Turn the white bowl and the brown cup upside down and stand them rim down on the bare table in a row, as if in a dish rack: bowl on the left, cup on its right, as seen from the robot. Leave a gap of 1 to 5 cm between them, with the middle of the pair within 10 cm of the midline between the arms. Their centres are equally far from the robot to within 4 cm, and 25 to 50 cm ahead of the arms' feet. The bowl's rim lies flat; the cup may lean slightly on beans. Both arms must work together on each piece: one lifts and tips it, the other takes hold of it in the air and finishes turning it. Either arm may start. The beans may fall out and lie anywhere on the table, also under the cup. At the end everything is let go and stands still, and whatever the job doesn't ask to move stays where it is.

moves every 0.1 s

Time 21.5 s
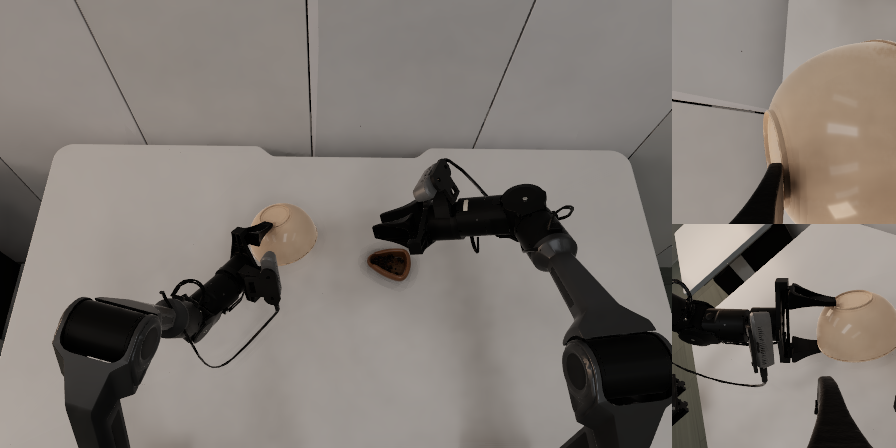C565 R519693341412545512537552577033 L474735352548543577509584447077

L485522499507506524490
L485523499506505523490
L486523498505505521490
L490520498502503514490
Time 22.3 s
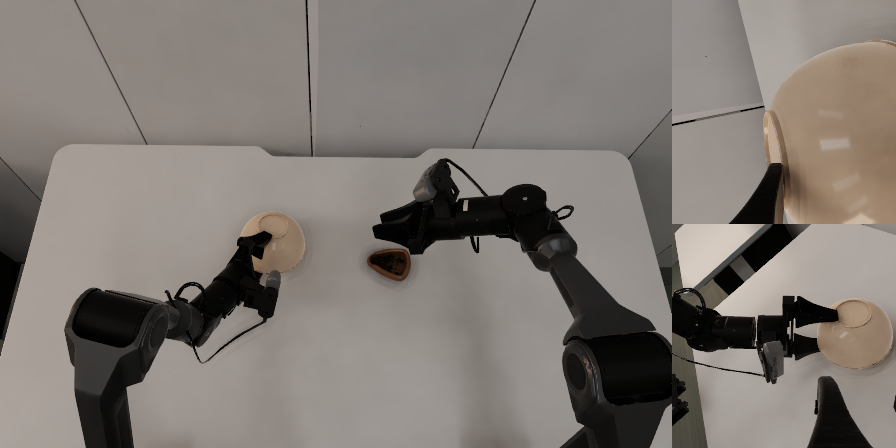C565 R519693340412545511537552577033 L470743351542549577480587455077

L496512500
L496511501
L497512501
L497510501
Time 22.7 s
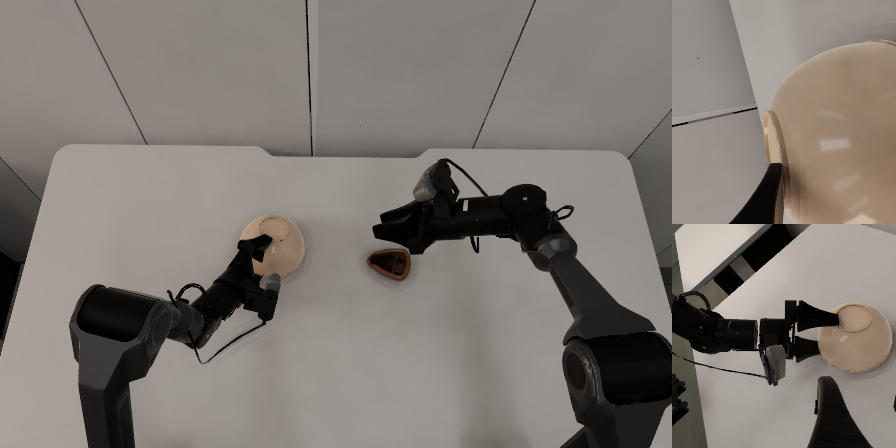C565 R519693340412545511537552577033 L470746350542549576479587456077

L497507502
L497507502
L497507501
L497506501
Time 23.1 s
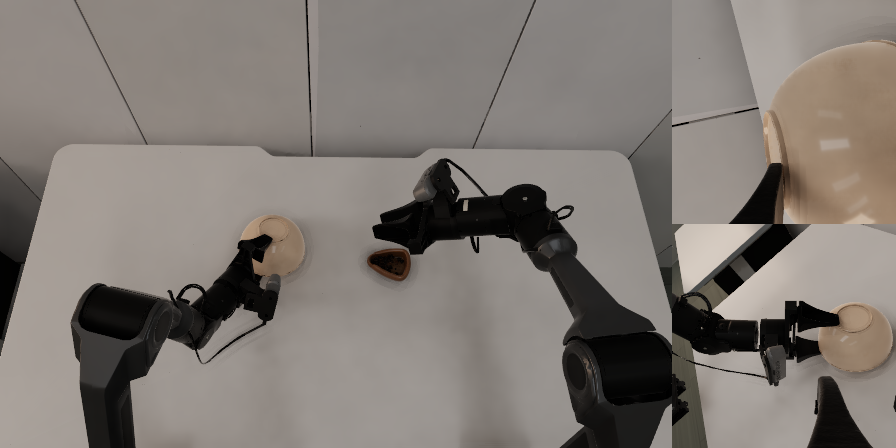C565 R519693340412545511537552577033 L470746350542549577479587456077

L497507501
L497506501
L497506500
L497505499
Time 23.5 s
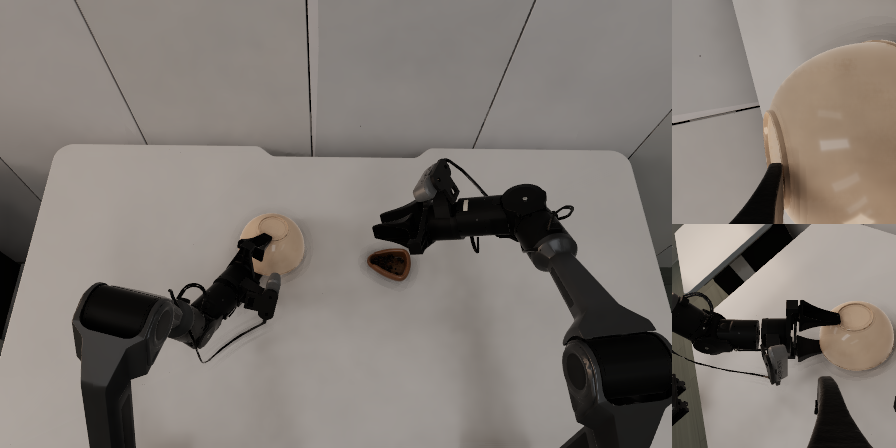C565 R519693340412545511537552577033 L470746351542548577479588456077

L498505499
L498505498
L498504498
L498504498
L499504498
L499504498
L499504498
L499503498
L499503499
L499502499
L499502499
L499502499
L499502499
hold
L499502499
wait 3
L500503499
L500504499
L500506499500500501514
L500508499500500501512
L500507499499500501510
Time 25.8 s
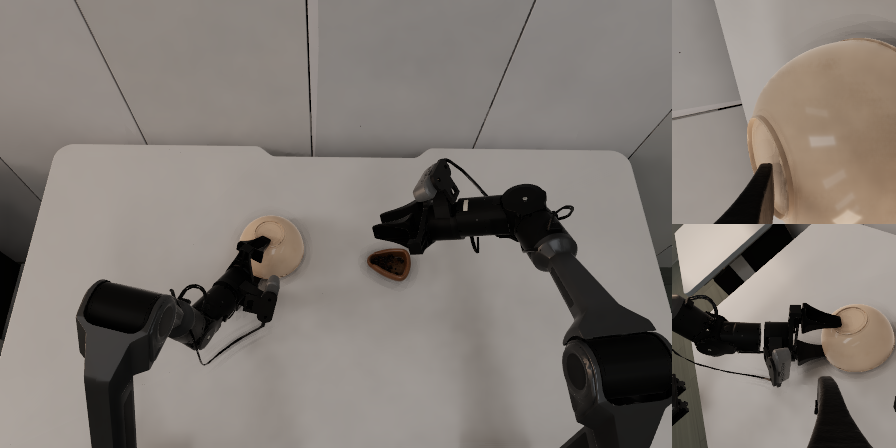C565 R519693340412545511537552577033 L468750350540552576479586453087

L504494503503501499500
L504495502503501499500
L504495502503501499500
R500502501500500500506 L501495498503501499500
R501503501500500499506 L499495494503501499500
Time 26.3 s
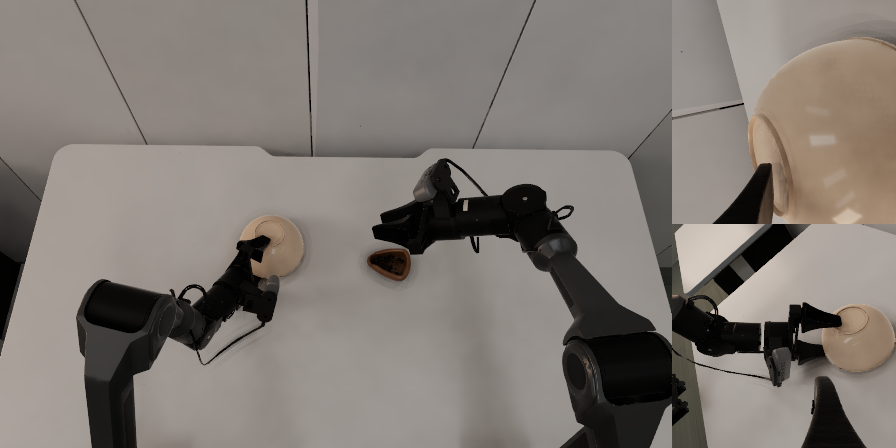C565 R519693340412546511537552577037 L468750350540551576479586453087

R503515503502499495516 L495495487
R505526506503498491513 L493494482
R508539510505496487520 L492489480
R511548512506495484514 L493485481
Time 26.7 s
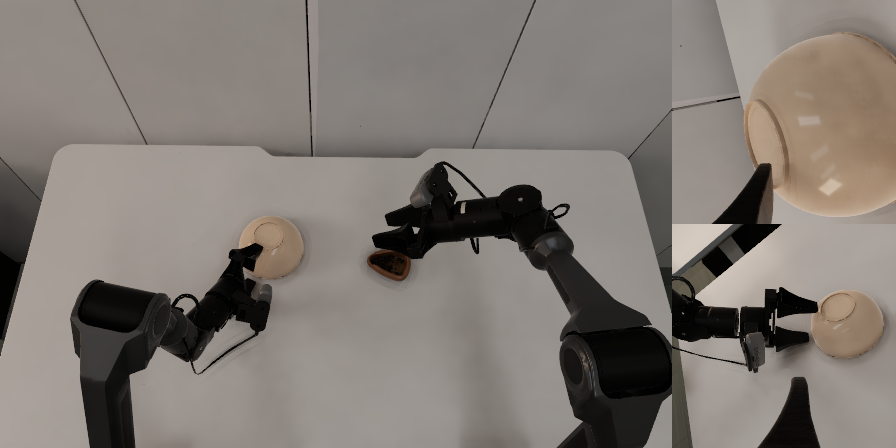C565 R521700341416553510538547580062 L464750345539551577480586453088

R510544512507495485506 L496483485
R510542513508495485514 L495471493503499497500
R511542514508494484514 L493458499503496496500
R510538513508494486507 L494455504504495495500
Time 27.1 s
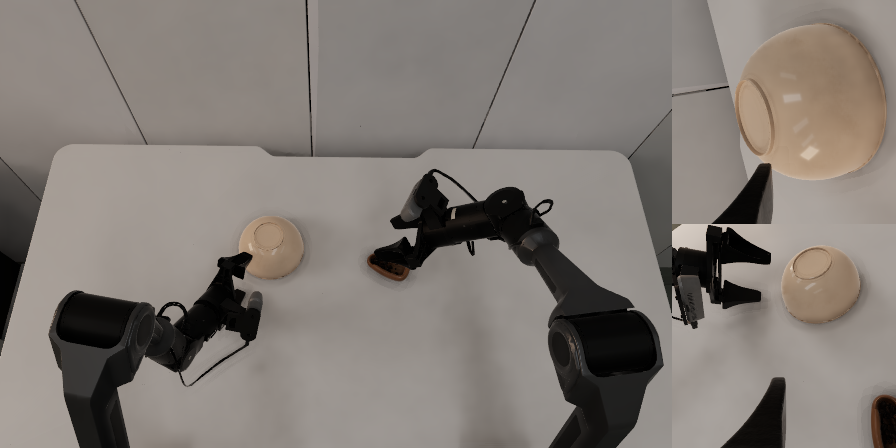C565 R525714343424565508539535585078 L460746340536555575481583448088

R511537512508493486510 L492451508504492493500
R511537511508492486509 L489448510504489491500
R511537511508492486500 L486447510504488490500
R512538511508491486500 L484446508503486489500
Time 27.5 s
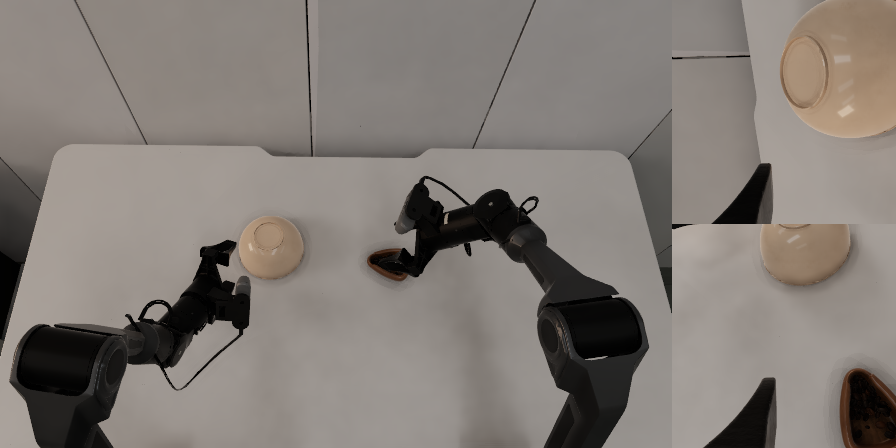C565 R528725344434575506535523591087 L455734342529555578493583445088

R512537511508491486500 L484447505503486489500
R512535511508491487500 L485449503503487489500
R511530510507492489500 L488454502504489490500
R509525509506493491500 L491459501505491491500
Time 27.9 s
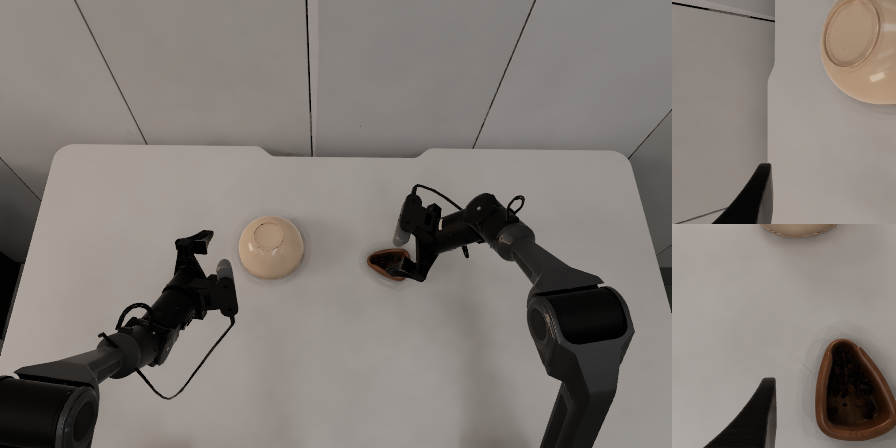C565 R532735346443582505528514595087 L448724341521555581508581442088

R507521508505494492500 L493464501505493492500
R506518508505495493500 L495467501506494493500
R505515508505496494500 L497469502506495494500
R504513508504496495500 L499472502506497495500
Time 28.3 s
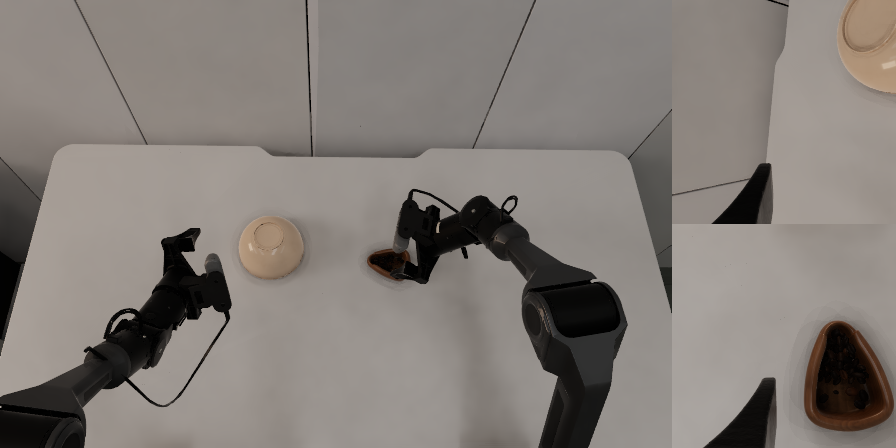C565 R534740346448585505523509597087 L445719340517555582516580442088

R503512507503497496500 L500473502506497495500
R503511507503497496500 L500473503507498495500
R503511506503497496500 L501473503507498495500
R503511507504497496500 L501473503507498495500
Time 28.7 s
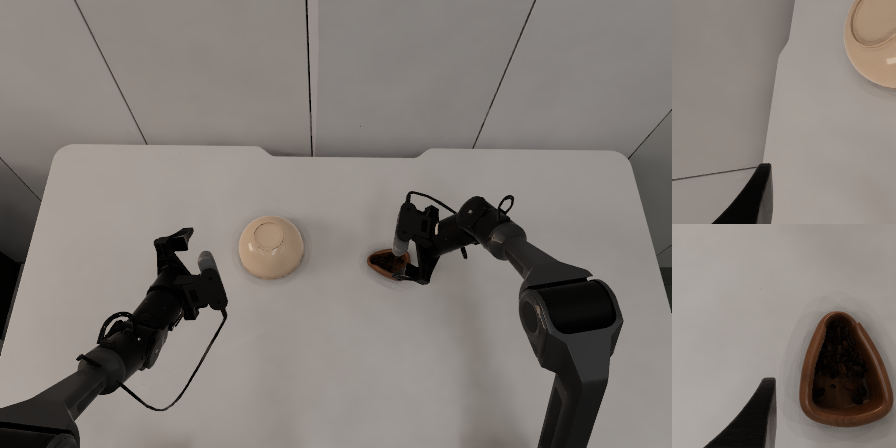C565 R535742347450587504520507598087 L443717339515556582521579442088

R502509507503498497500 L502475503508499496500
R501507506503499498500 L503477504508500497500
R501505506 L504479505508501498500
R500505505 L505479505508501498500
